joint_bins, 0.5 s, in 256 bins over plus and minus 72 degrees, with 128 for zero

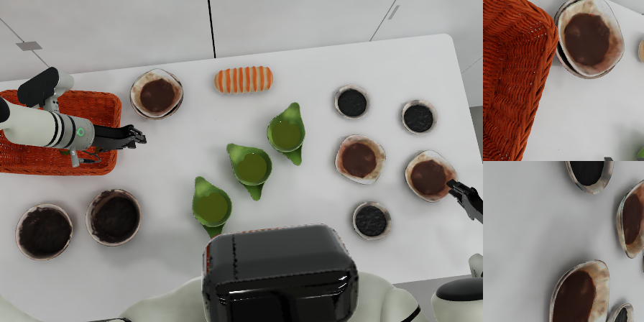R joints 11 61 -37 62 -93 -76 -91, 193 -466 88, 71 23 -66, 55 41 73, 22. L joints -66 -51 4 -81 16 -37 5, 346 203 180, 9 -47 -88, 16 -86 48, 22. Camera 98 12 1032, 21 -2 -98, -10 -99 0

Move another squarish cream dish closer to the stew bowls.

124 132 128 116 127 126 135 94 128 128 128 128 128 128 128 96
